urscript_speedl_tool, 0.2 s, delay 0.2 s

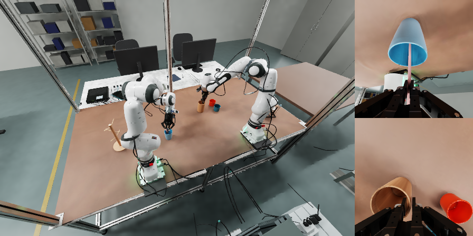R 308 981 1239, 0 100 0, 60 -1 80, 16. L -92 944 758, -9 69 -71, 99 -1 -14, 8. Camera 1093, 0 71 71, 100 0 0

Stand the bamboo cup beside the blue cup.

speedl(in_tool([-0.004, 0.001, -0.034, 0.01, -0.02, 0.01]), a=5) # right
rq_move(255) # right
speedl(in_tool([-0.001, 0.003, -0.002, -0.01, 0.00, -0.01]), a=5) # left
rq_move(118) # left
